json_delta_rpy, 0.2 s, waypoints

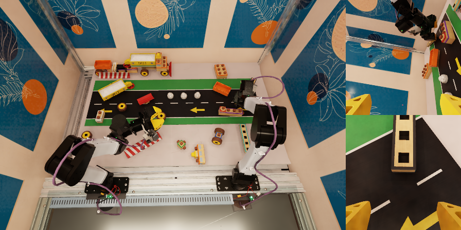R 440 -410 49, 55 -34 -76, -51 -86 2, 65. L 258 51 197, 37 -93 5, -15 -11 -98, 65. Camera -166 -1 943, 50 -1 -87, -1 -100 0

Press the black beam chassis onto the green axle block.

{"right": {"position": {"x": 18.1, "y": -11.8, "z": 8.9}, "rotation": {"roll": -1.4, "pitch": -3.6, "yaw": -0.8}}, "left": {"grip": 0.71}}
